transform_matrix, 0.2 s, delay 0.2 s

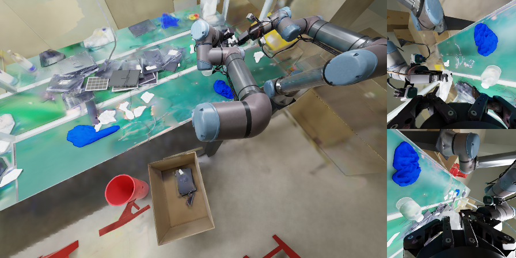R 337 52 1115, 17 92 -37, -39 40 83, 27. L 361 97 1130, 29 -74 -61, 31 67 -67, 88. Camera -263 629 1728, 34 -17 -93, -46 -89 0
right matrix: -0.906 -0.390 0.167 0.337 -0.005 0.403 0.915 0.052 -0.424 0.828 -0.367 1.115; gripper: 0.027
left matrix: -0.907 0.310 0.286 0.361 -0.002 0.675 -0.738 0.097 -0.421 -0.670 -0.611 1.130; gripper: 0.088

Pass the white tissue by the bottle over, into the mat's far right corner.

right matrix: -0.905 -0.390 0.168 0.337 -0.004 0.404 0.915 0.050 -0.425 0.828 -0.367 1.117; gripper: 0.000
left matrix: -0.906 0.312 0.287 0.361 -0.002 0.674 -0.739 0.098 -0.424 -0.670 -0.609 1.132; gripper: 0.087
